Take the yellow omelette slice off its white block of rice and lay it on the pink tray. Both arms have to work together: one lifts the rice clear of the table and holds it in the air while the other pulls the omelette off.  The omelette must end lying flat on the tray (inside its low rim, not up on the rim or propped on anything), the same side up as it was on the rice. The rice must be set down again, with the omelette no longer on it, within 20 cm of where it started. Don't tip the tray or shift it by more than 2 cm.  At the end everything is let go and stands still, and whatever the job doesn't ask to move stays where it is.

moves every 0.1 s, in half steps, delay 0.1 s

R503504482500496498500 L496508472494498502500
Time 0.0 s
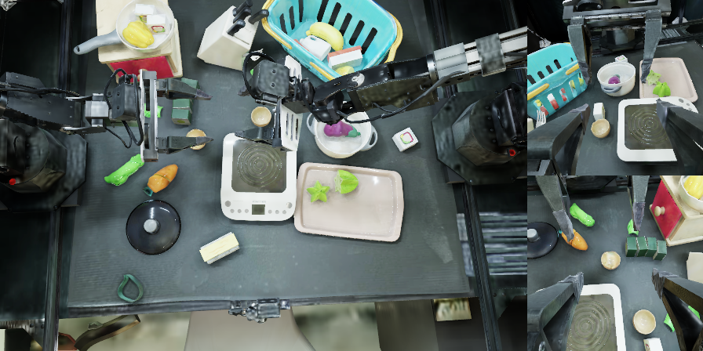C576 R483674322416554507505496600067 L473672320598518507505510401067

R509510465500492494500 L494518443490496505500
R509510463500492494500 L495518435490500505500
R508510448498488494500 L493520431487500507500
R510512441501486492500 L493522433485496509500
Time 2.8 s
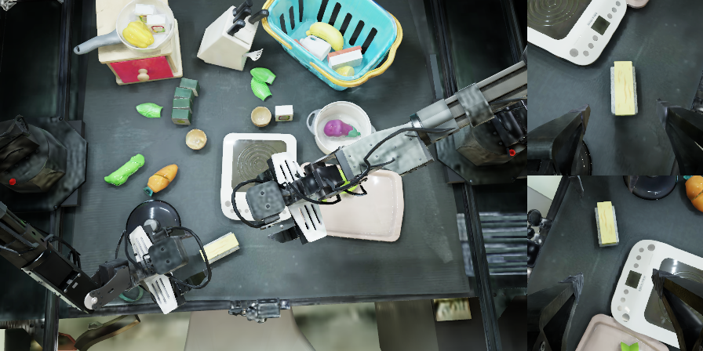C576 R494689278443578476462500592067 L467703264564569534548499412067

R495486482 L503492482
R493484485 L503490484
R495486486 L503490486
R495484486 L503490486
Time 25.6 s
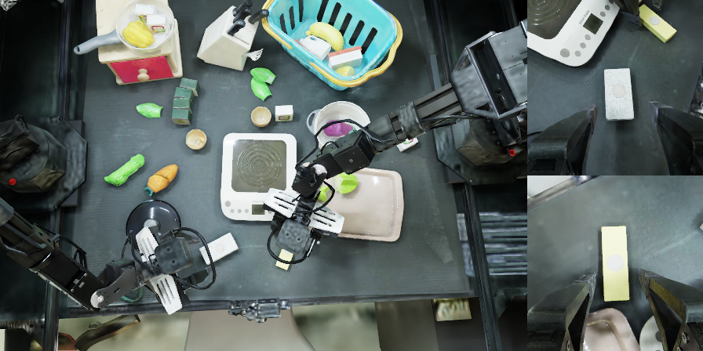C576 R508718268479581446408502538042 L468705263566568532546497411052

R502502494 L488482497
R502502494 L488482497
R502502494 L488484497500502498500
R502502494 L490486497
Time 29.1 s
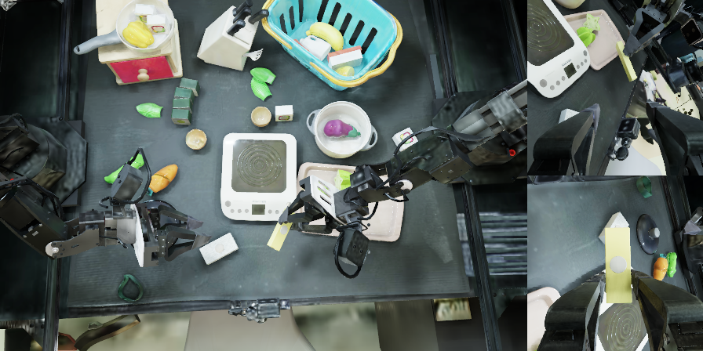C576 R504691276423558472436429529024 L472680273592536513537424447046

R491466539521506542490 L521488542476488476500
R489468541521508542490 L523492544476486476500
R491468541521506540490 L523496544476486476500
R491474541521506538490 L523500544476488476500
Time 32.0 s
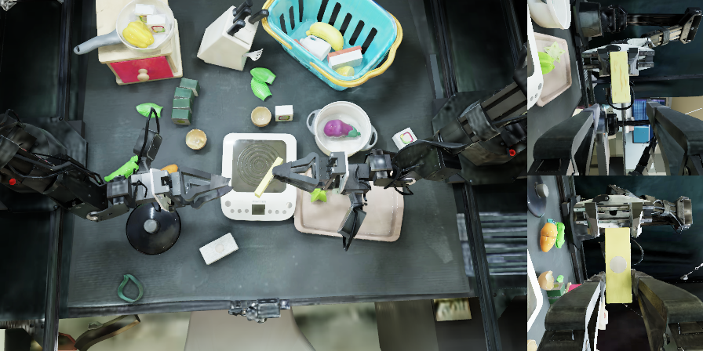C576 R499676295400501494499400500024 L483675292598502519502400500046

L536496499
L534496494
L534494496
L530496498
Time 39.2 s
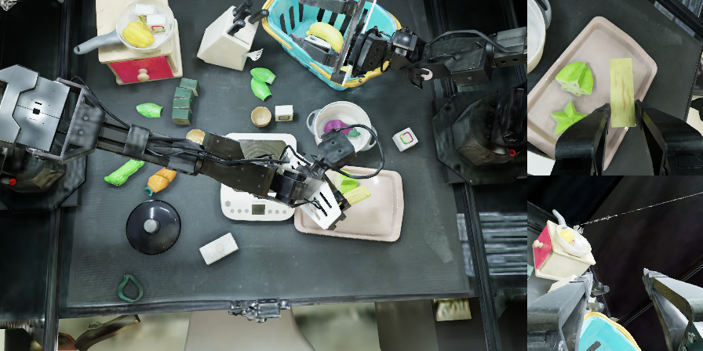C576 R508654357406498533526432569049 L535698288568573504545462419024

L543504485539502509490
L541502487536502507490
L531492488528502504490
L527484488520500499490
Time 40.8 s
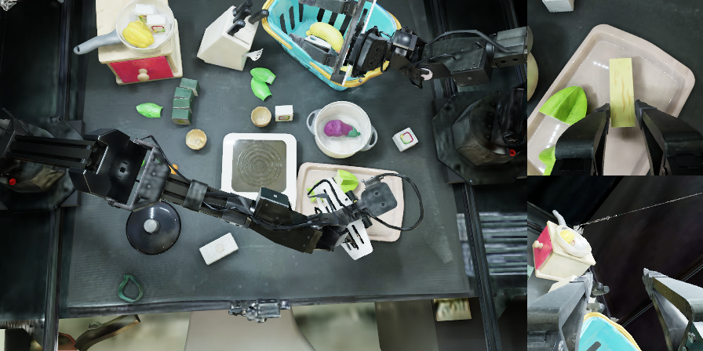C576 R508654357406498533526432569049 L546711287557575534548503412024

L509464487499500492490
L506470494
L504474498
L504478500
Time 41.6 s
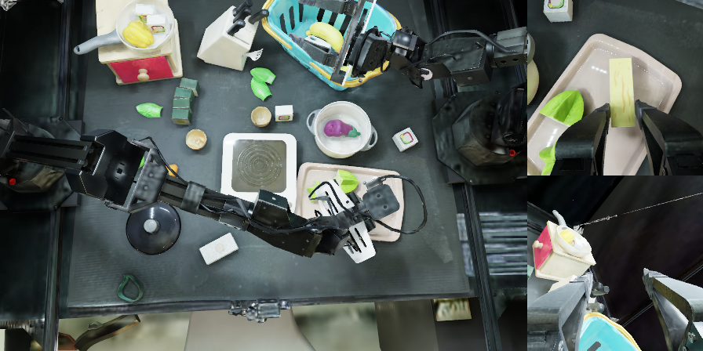C576 R508654357406498533526432569049 L547707286560573534548501412024

hold
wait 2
L496516504
L493530508
L489540509
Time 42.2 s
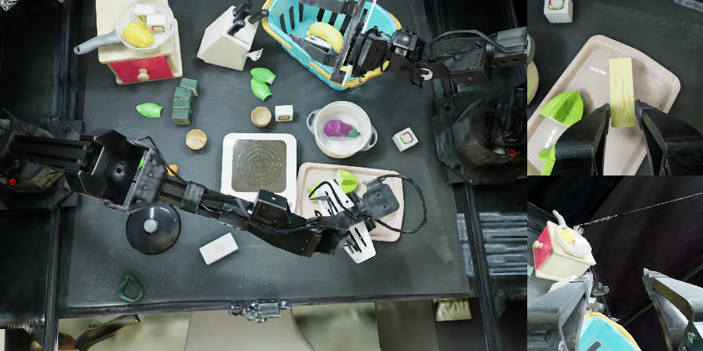C576 R508654357406498533526432569049 L547707286560572533548500412024

L489536509
L491532507
L494530506
L496528506
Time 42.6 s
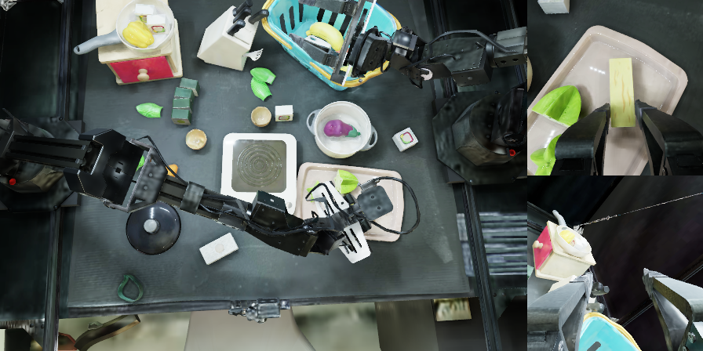C576 R508654357406498533526432569049 L547711286561572533548500412024

L493532508
L493534508
L491538507502500506490
L491540507502500506490
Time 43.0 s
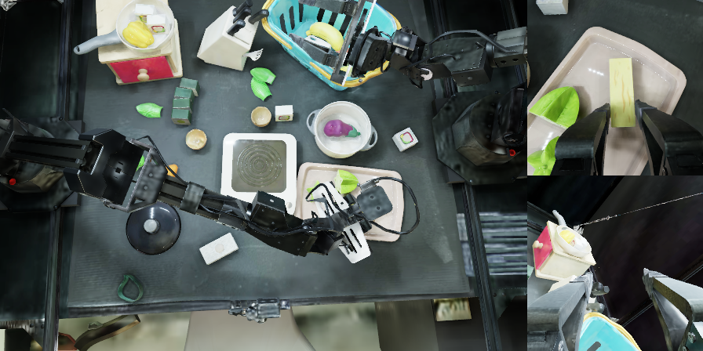C576 R508654357406498533526432569049 L547711285562571533548499412024

L491540507502500506490
L489540509501500508490
L489540509501498508490
L489540511501498508490
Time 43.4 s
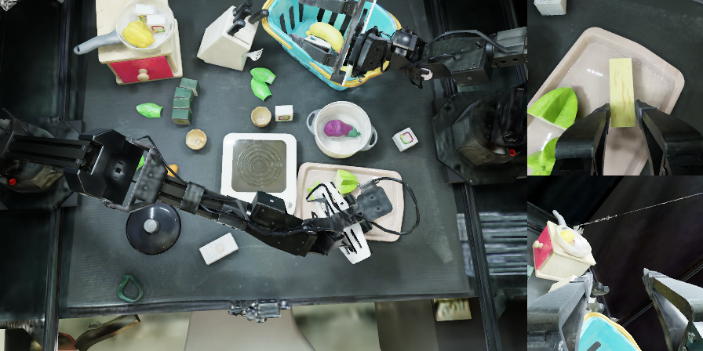C576 R508654357406498533526432569049 L547712285562571532547498412024

L489540511503498508490
L489540509503498508490
L493530510
L498516506
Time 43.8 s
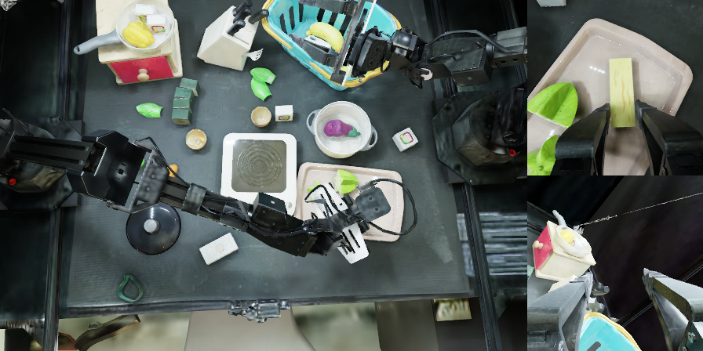C576 R508654357406498533526432569049 L546715286560573533548500412024

L500506506
hold
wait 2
L500500502500500500516
L500500502500500500516
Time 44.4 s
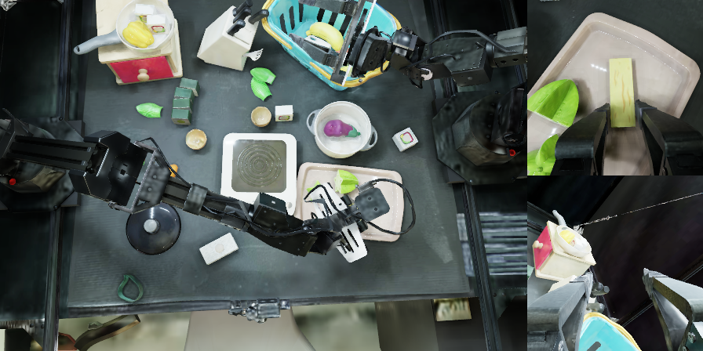C576 R508654357406498533526432569049 L546717286559573533548501412025

L502500500500500500513
hold
hold
L500496496
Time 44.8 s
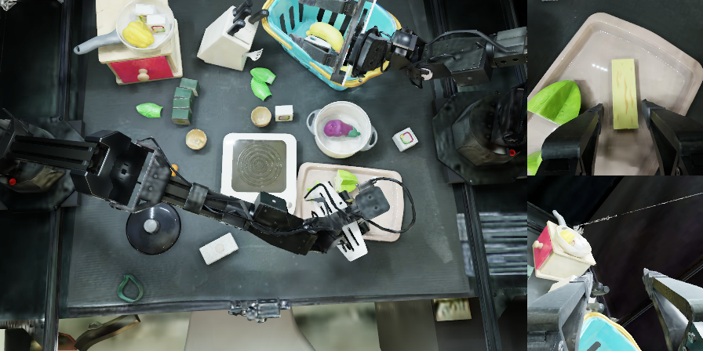C576 R508654357406498533526432569049 L546717287559573534548502412038

L500498496
L493462491498502498500
L485430489498502496500
L471394480498502494500
L460372473498502494500
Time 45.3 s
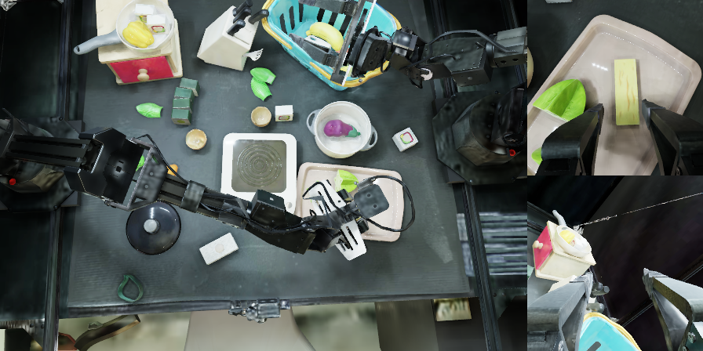C576 R508654357406498533526432569049 L544712287559573534548501413038

L468412472
L482452479
L491486489
L492490495
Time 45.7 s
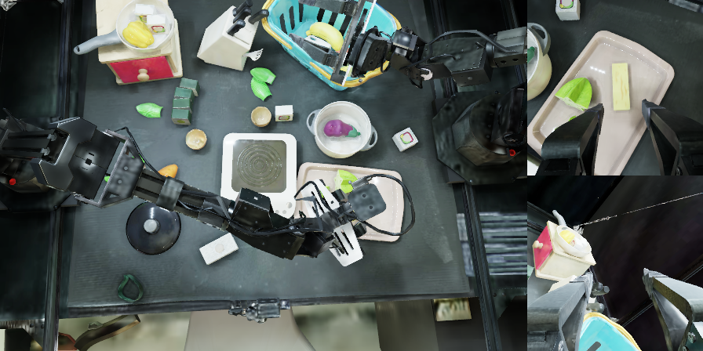C576 R508654357406498533526432569049 L541700284561572533548499412038

L494488496
L494488496
L498488498
L498494496
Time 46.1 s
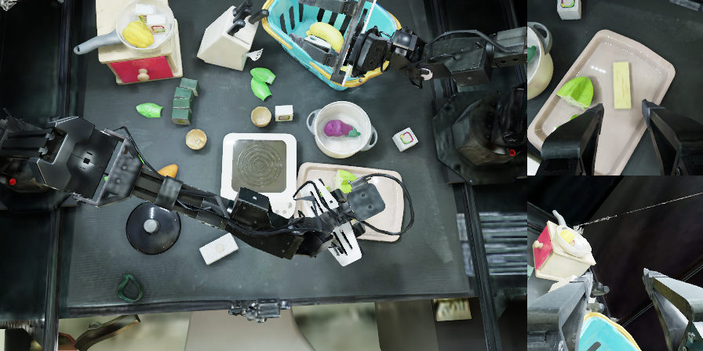C576 R508654357406498533526432569049 L540700284561572533548500412038

L498496496
L498496496
hold
hold
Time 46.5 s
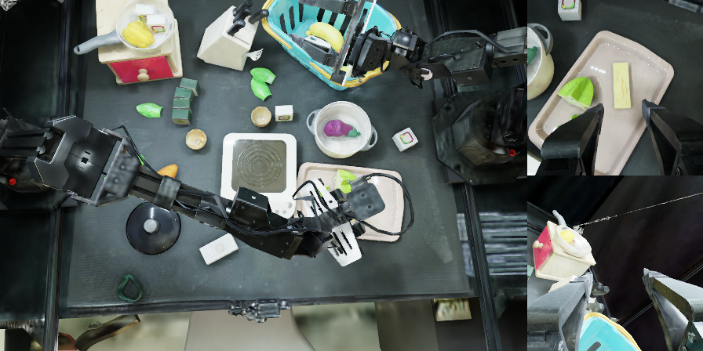C576 R508654357406498533526432569049 L540699284561572533548499412038

hold
hold
hold
hold
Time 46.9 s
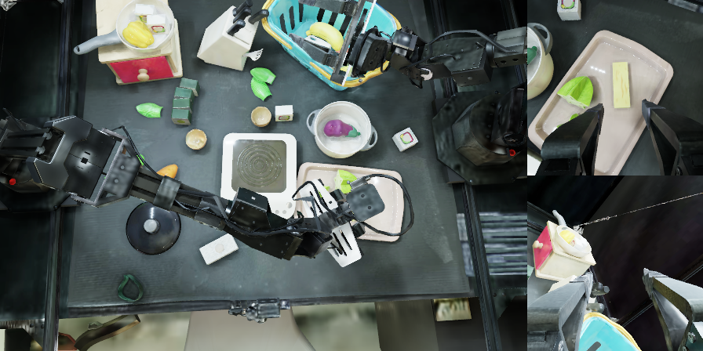C576 R508654357406498533526432569049 L540699284561572533548500412038

hold
hold
hold
hold
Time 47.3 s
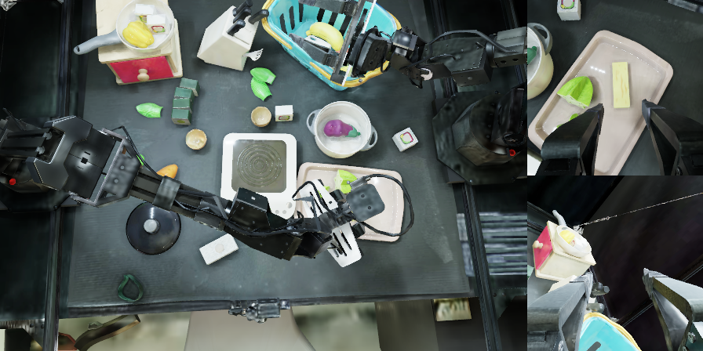C576 R508654357406498533526432569049 L540699283561572533547500412038

hold
hold
hold
hold
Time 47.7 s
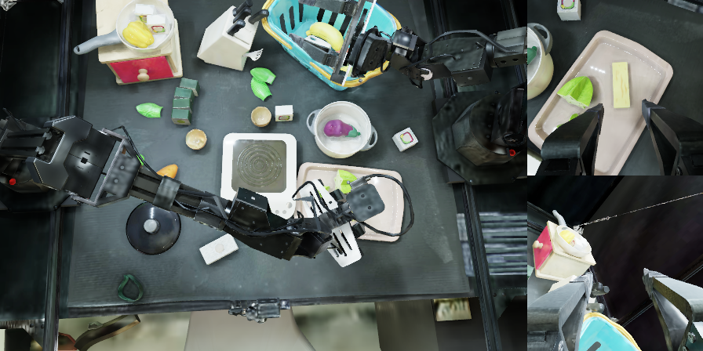C576 R508654357406498533526432569049 L540699283561572533547499412038

done
